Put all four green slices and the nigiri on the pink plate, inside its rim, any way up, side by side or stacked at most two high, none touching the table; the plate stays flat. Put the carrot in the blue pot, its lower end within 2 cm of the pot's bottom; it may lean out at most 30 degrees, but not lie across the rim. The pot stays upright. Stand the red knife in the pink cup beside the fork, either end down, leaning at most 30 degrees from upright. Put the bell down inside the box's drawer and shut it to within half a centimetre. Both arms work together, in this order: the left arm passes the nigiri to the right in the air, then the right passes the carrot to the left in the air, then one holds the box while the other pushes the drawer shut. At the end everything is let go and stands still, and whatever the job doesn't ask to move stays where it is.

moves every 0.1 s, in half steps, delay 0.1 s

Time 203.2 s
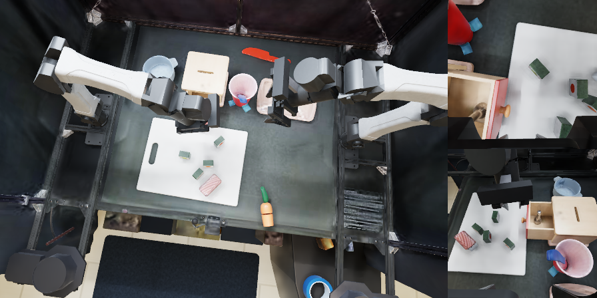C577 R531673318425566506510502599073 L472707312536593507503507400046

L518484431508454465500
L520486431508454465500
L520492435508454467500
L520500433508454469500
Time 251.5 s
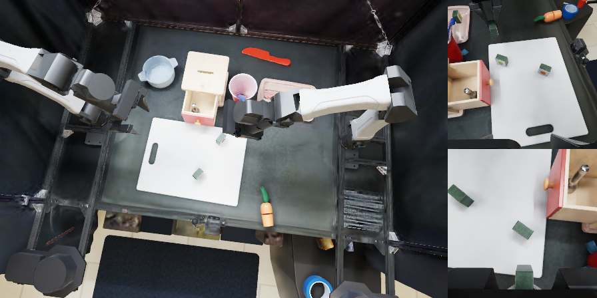C577 R521709313453588503506500600018 L439685309568571481471502404074

R559492549500500500490
R573498556
R559498549
R557496549500500500490
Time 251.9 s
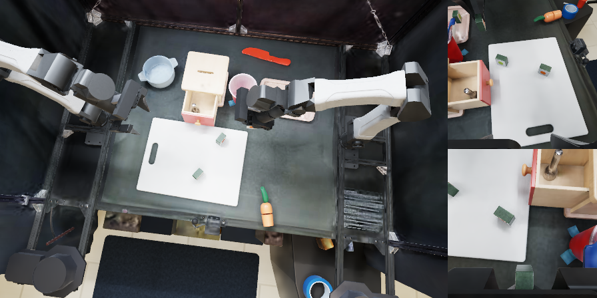C577 R529708321452588504509500600018 L439685309568571481471502404074

R563500549
R575504556498500498490
R561502547
R560502543
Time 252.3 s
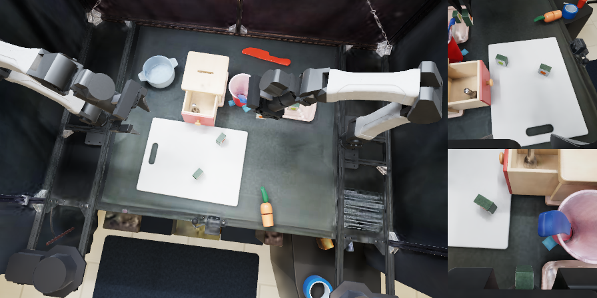C577 R536708329452587506512500599018 L439685309568571481471502404074

R564506542498496496490
R579510552498498496490
R566508540
R566508534498496496490
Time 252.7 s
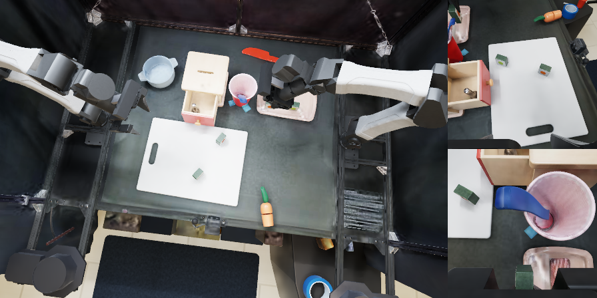C577 R544708337451587507515500599017 L439685309568571481471502404074

R566510536498494496490
R579514546496496494490
R566512534496496494490
R564516528496494496490
